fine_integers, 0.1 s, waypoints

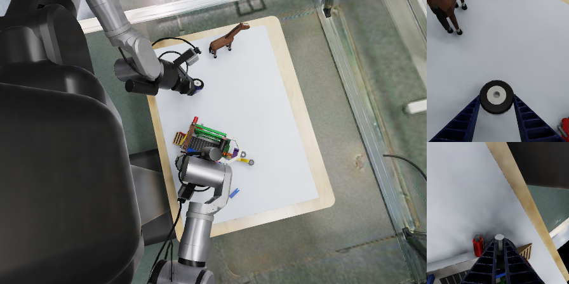R 144 52 35, -25 16 -96, -79 54 30, 13. L 237 327 66, 57 6 -82, 37 -91 19, 52. Camera 211 -50 995, 4 16 -99, 97 -24 0
14363,5159,3495,13900,-26237,-3926,1324,23683,32669,6560,28593,6483,9214,5151

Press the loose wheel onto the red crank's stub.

14337,5210,3528,13883,-26227,-3916,0,23622,28753,7266,27837,8318,5260,1115
